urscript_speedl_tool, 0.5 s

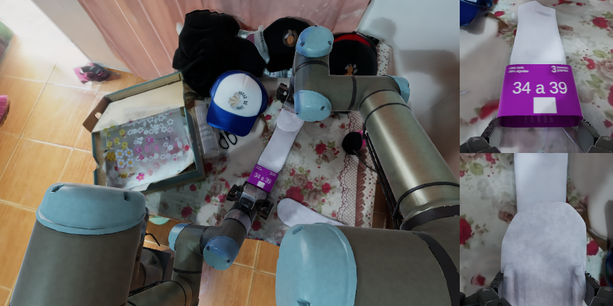R 139 764 392, 0 100 -1, -88 0 48, 75. L 1 851 142, 32 72 62, 89 0 -46, 80. Camera 868, -10 95 31, 99 11 0

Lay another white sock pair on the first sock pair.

speedl(in_tool([0.137, 0.002, 0.048, 0.00, 0.00, -0.02]), a=5) # right
rq_move(88) # right
speedl(in_tool([0.000, 0.000, 0.000, 0.00, 0.00, 0.00]), a=5) # left
rq_move(20) # left
